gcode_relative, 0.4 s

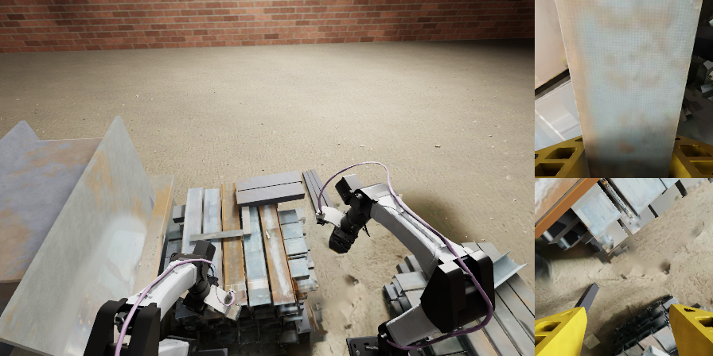R 281 -185 164, 10 17 -98, 85 -53 -1, 59. L 167 246 26, -3 1 -100, -92 40 3, 41. Camera -110 63 858, 70 -4 -71, -7 -100 -1

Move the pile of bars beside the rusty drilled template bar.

T1 G91 G1 X0.0 Y0.0 Z0.0 A0.0 B0.0 C0.0 S59.0
T2 G91 G1 X0.2 Y0.0 Z-0.1 A0.0 B0.0 C0.0 S58.6
